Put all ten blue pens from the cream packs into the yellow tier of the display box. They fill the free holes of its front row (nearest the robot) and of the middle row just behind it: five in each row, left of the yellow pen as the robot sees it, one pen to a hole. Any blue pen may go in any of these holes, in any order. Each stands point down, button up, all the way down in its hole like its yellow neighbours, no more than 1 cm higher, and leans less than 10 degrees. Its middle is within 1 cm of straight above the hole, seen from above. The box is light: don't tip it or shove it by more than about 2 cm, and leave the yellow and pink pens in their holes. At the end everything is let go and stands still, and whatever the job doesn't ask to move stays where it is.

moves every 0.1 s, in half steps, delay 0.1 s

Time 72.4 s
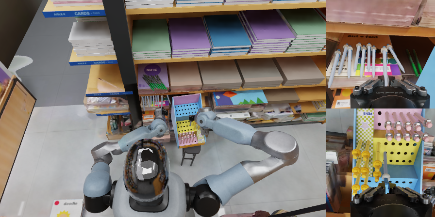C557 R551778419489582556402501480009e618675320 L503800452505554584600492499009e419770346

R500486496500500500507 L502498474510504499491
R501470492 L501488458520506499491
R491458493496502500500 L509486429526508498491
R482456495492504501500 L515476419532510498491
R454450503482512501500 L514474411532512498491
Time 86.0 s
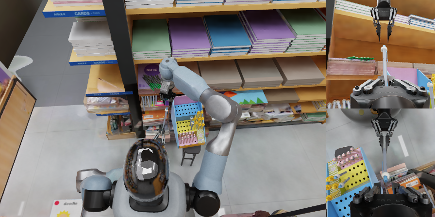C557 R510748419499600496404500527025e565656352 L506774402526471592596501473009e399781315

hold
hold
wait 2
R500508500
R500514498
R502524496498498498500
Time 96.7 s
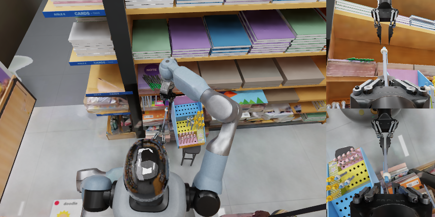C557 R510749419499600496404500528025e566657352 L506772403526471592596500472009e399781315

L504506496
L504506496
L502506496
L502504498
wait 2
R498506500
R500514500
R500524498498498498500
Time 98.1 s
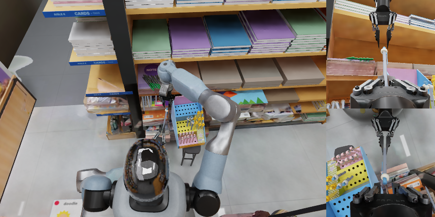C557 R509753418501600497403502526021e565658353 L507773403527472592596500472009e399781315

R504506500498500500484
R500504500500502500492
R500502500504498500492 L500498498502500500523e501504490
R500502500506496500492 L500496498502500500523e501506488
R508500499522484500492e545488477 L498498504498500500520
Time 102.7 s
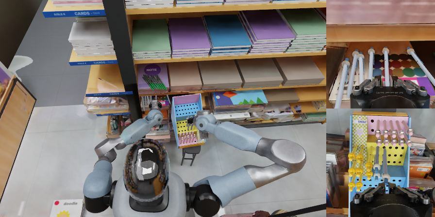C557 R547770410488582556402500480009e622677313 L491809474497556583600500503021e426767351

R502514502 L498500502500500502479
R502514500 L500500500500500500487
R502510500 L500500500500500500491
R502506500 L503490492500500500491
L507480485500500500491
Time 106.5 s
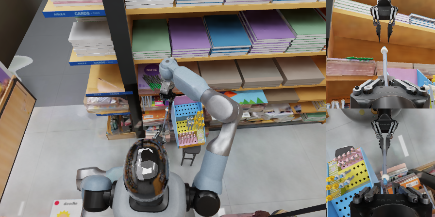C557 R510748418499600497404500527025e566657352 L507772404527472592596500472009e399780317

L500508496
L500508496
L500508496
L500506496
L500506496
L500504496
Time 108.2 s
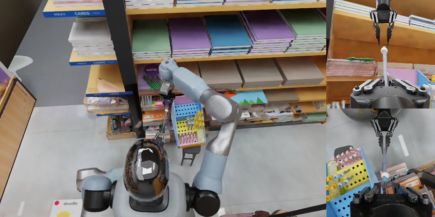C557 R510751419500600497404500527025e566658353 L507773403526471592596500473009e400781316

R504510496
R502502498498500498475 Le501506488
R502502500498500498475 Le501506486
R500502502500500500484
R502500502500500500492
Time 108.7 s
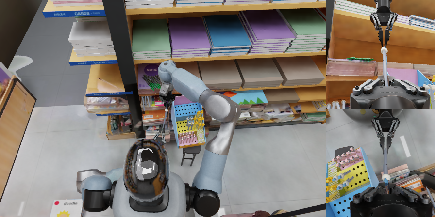C557 R510753418501600496404502526009e565658353 L507773403526472592596500473009e400782314

R502500500504498500492 L502500498500502500523
R502500500508496499492 L502498498500502500523
R508498499522484500492e546486475 L498500502500500500520
R516498501536474500492e573482459 L495504508496498500506
R547500487542470501492 L480520535486492501500
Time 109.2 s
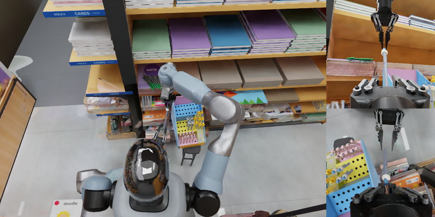C557 R512753421501600509402500519009e572658350 L507773403526472592596499472031e400782314

R577506477542466501492 L468528558476486502500
R604528473540468499492 L461530575472484502500
R606550471540468499492 L459524581472484500500e514506505
R588564470534470500492 L458524585472484500486e520508507
R566564471530474500492 L455530581470482500486
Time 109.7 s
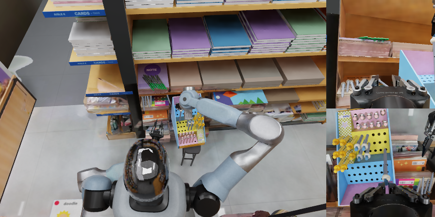C557 R534758420494588547400499490009e603662331 L498783419515496599599496485030e402782316

R533548478518484501492 L455534579470482502489
R511536479504494502492 L454524587472482502500
R498510494 L454524589472480502500
R502506496 L452524587472480502500e546504535
L454526589472482502500e553502538
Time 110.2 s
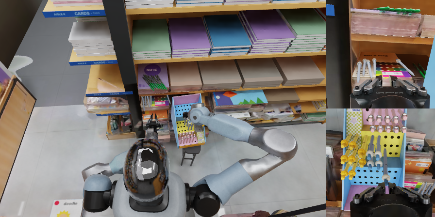C557 R541766417489582556402501480009e616672323 L488794437500526597600495501017e409783322

L452528591470482502500
L459520581470480502500
L467510570472480502500
L481502547478486501500
L486494531484488501500
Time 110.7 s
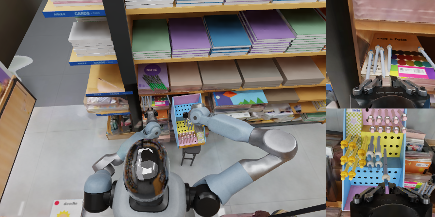C557 R541766417489582556402501480009e616672323 L480803454486551585599498517017e423782332

L493492517492494501500e501472540
L499488512e482472533
L491488511
L496490506
L496492506
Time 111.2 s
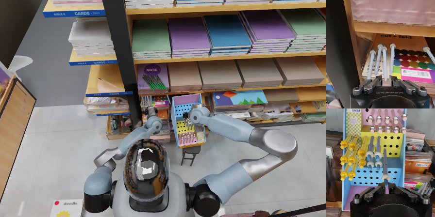C557 R541766417489582556402500480009e616672322 L479803456483556581598500521017e424778338

L494492506
L496490506
L496490506
L496490506
L496490506
L496490506
L498494504
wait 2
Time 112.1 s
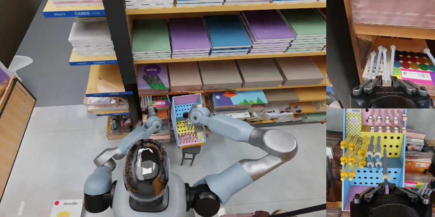C557 R541766417489582556402500480009e616673322 L479802457483556581598500521017e424778339

hold
R500502500 L497502508
R500504498 L495506516
R500508494500498502492 L492516531
R501512492 L491522543500498500500e500478528
R502512494 L490524537e500476528
R498508496 L490520531
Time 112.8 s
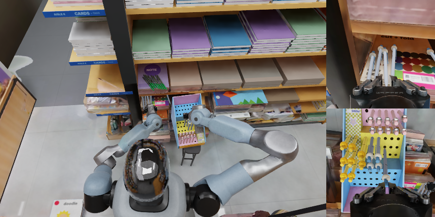C557 R541768416488582556402500480009e617674322 L478805463483556581598499521017e424775342

R498508502 L493520519
R498512506 L495516512
R498512506 L502508506
R500510506 L502502504e495488512
R500512502 L504500502500500500483e493486513
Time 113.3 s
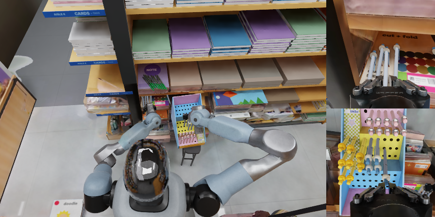C557 R541770417488582556402499479009e616674323 L476809467482556581598500522017e424774344

R502514502 L498498502500500502483
R500512500 L498500500500500500490
R500508500 L498500500500500500491
L500490498500500500491
L502480494500500500491
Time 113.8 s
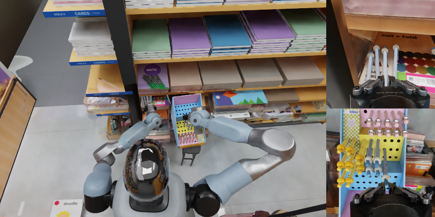C557 R541772417488582556402499480009e616675324 L476809467482556581598500522009e423772345

L504470494
L504466494e491488509
L502478498e491488509
L502488502
hold
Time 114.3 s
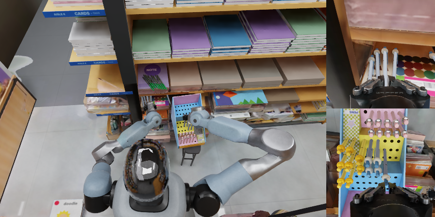C557 R541772417488582556402500479009e616675324 L477804465482556581598500522009e422771346

hold
hold
R500504500 L501498488
R500510500 L502496474
R500522500 L506498437
R500532500 L508506405
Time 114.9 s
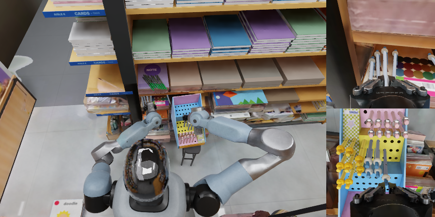C557 R541774417488582556402500479009e616675325 L477801462481555581597500522009e421771345

R500528500 L512508409
R500522500 L513506429502504498491
R500508500500500500514 L507504459514510499491e475528450
R502502500500500500509 L504508478522514499491e464526444
R502482498500500500507 L512508465526516498491
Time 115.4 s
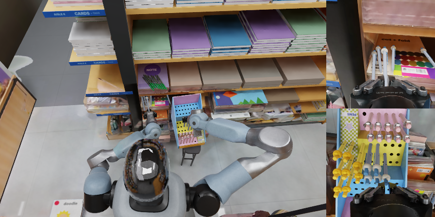C557 R541779417488582556402500479013e615676327 L478799448485548586598498518009e414776336

R502466494 L523492452528516500491
R494454496498502500500 L543482431528520500491
R488452497494504500500 L551472422530520500491
R466448504482514499500 L552470416528520498491e480522441
R451442509474522500500 L554470414528520498491e486522441
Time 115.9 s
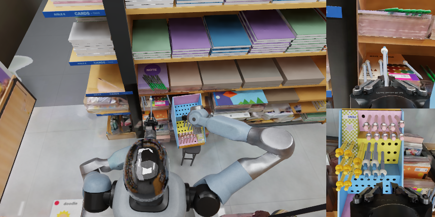C557 R539772415490586551401498483017e613672326 L486791436499521598600495502009e405779325

R437434520470524500508 L550470414528518498491
R441434522468526500508 L550472416528518500491
R438432526468526500506 L551470418528518500491
R438432524468528500500 L551472418528518500491
R438434524468528500500 L549472420528518498491e495512462
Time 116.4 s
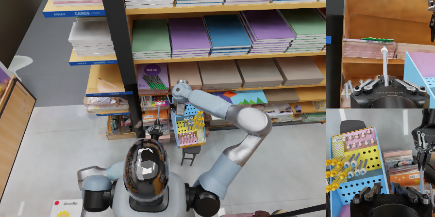C557 R523758415498597522400496507025e589658341 L498779417514492599599496485009e401781317

R438436524466528502500 L545474423528518500491e498512464
R449456523472524502500 L530490444520514501491
R462472525480520501500 L521498462514510501491
R481492513490510501500 L509504483508506501491
R493502511 L503510492
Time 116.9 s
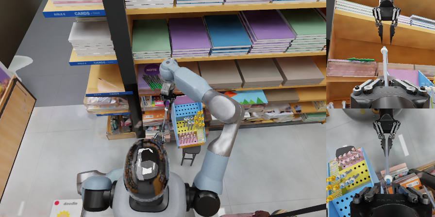C557 R510748418499600497404500527025e568657351 L507772404526471592596500473009e400782312

R498504502 L500510496
L500506496
L500506496
L500506496
L502506496
L502506496
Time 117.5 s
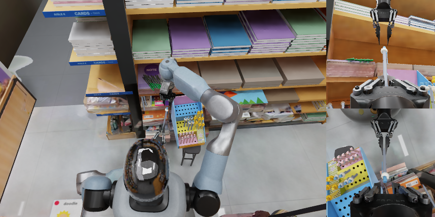C557 R510749419499600497404500528025e566657352 L507772403527471592596500472009e400782312

hold
hold
hold
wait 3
R500506498
R502512498
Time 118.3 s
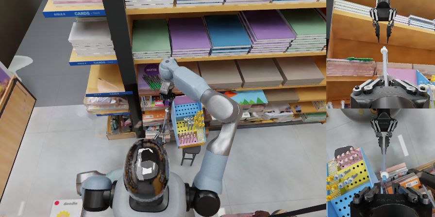C557 R510749419499600497404500527025e566657352 L507773403527471592596500472009e400782312

R504520498498500498500
R506526498498498496500
R504518498
R502508498
R502502500500500500475
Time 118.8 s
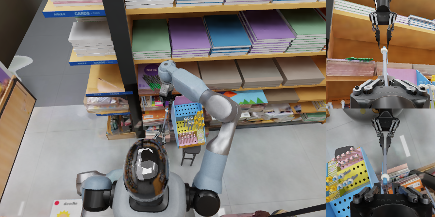C557 R510753418501600496403502526025e566659353 L507773403527471592596500472009e400782312

R502502500500500500475
R502502500500500500484
R500502500500502500492
R502502500502498500492 L500498500500500500523
R502500500506496500492 L500498500500500500523
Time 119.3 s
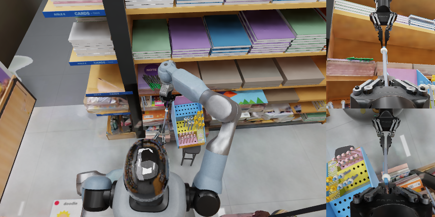C557 R510753418501600497403502526009e567658352 L507773403527471592596500472010e400782312

R508498499522484500492 L498500504498498498520
R514496499536474502492 L495502510496498498506
R549498477540468499492 L479516542484494501500
R579504460542468499492e645504416 L467530570474490504500
R603522453542468499492e668534404 L458526589472486502500
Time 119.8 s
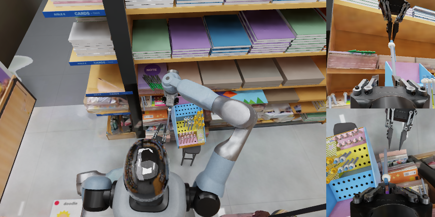C557 R517753419499597525400498508009e581655342 L505778407525481595597499474031e400783312

R600542445540466501492 L456522595472486502500e511500515
R589558446534470500492 L457524597472486502490e517502517
R577566449530474500492 L451526600470484502490
R544554465516484501492 L453528599470484504492
R520546473502494502492 L455522601472484504500
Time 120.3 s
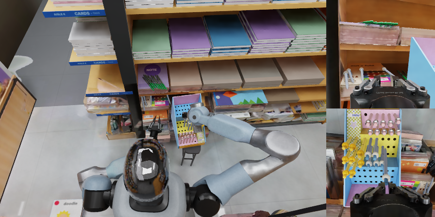C557 R541762412490583555402501482009e616670320 L495790429514511598599496487023e403782317

R508518493 L455526601470484502500
R506510496 L453526603470484502500e545498545
L453522601470484504500e552496551
L457524599468484502500
L467510578470484504500
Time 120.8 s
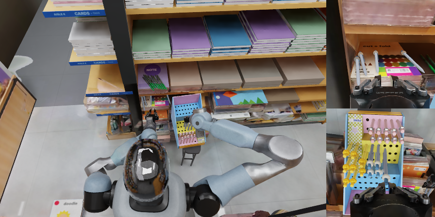C557 R542766410489582556402500480009e619674317 L486801452502541591600497500021e413781328

L476500560472486504500
L490492535484490501500
L490486523492492501500e497464546
L495492510e482470533
L491480515
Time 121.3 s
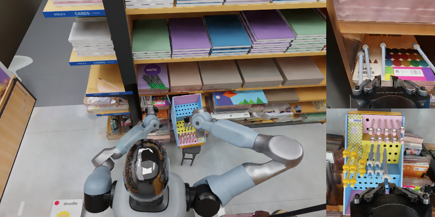C557 R542766410489582555402500480009e619674317 L483804460494557582600499508021e422777339

L495488508
L494490506
L494490506
L494492504
L496494502
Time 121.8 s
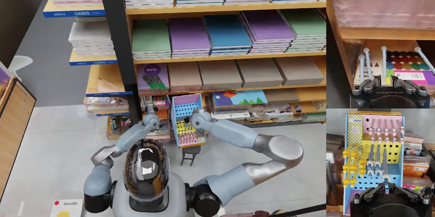C557 R542766410489582555402500480009e619674317 L482803461493557582600500509021e421775341

L498496502
L500496502
L500496502
hold
hold
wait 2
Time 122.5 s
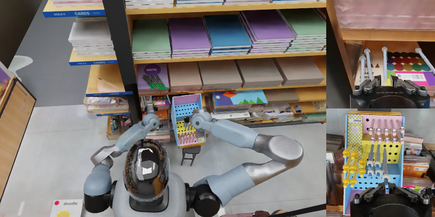C557 R542766410489582555402500480009e620674317 L482802462493556582600500509021e420775341

hold
R500502498 L501504508
R502504496 L499508516
R502508494 L498514532e494476526
R501510492 L497520546e496468534
R499508492502498500492 L491520545
R498506496 L490526535
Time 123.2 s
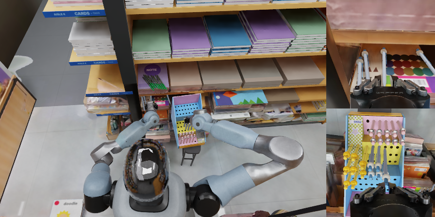C557 R543768409489582556402500480009e620675317 L482805469493556582600499509021e420771346

R496510498 L499524520
R496512504 L499518514e497486512
R496512504 L500510506e491484513
R498510504 L498504504
R500510502 L496504502502502502479
